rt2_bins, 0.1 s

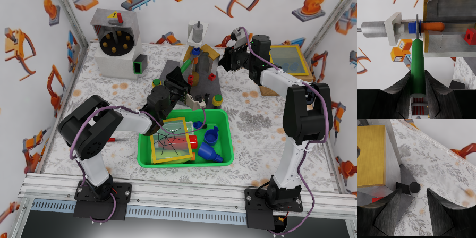R 549 -138 149, 73 57 -37, 61 -79 -1, 42. L 418 54 204, 88 -47 0, 0 0 -100, 20. Camera -131 35 850, 47 1 -88, 5 -100 1

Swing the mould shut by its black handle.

0 128 128 129 128 128 128 142 128 128 128 128 128 128 245
